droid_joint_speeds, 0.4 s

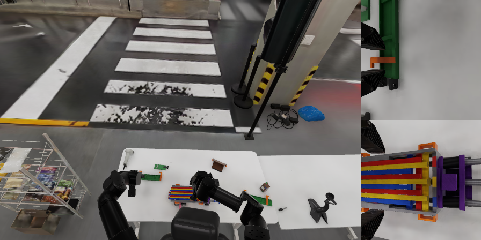R joints -45 -25 65 -99 -160 -63 -71, 431 -50 116, 1 25 -97, -100 5 0, 92. L joints -84 34 -141 -58 -52 -8 -6, 591 340 38, 49 -4 -87, 8 100 0, 34. Camera -95 78 1398, 69 -4 -72, -2 -100 3

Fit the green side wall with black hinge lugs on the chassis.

[0.00, 0.00, 0.00, 0.00, 0.00, 0.00, 0.00, 0.10, 0.10, -0.10, 0.01, 0.21, 0.03, -0.03, 0.08, 0.67]
